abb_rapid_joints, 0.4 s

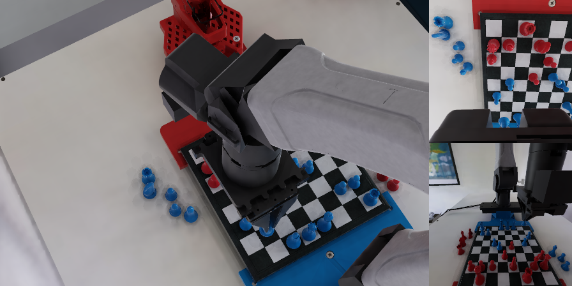R joints 17 77 39 -52 0 16, 138 55 76, -1 0 -100, 2 -100 0, 6. Camera -13 210 785, 34 -20 -92, -50 -87 0
MoveAbsJ [16.8,77.3,39.1,-52.0,-0.1,15.8], vmax, fine, tool0;
g_MoveTo 5.7;

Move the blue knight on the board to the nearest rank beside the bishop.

MoveAbsJ [18.2,75.9,30.8,-45.7,0.0,14.5], vmax, fine, tool0;
g_MoveTo 0.0;
